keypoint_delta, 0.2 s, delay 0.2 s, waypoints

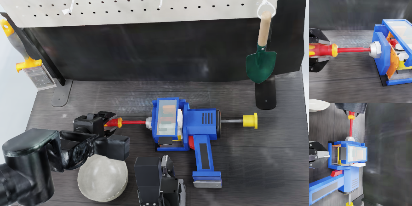R -126 777 313, 6 49 87, 100 1 -7, 0. L -276 810 454, 27 69 67, -10 71 -69, 24. Camera 856, -16 84 52, 98 19 0

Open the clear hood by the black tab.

R499498537501501499501501499 L458483503497485517492519484
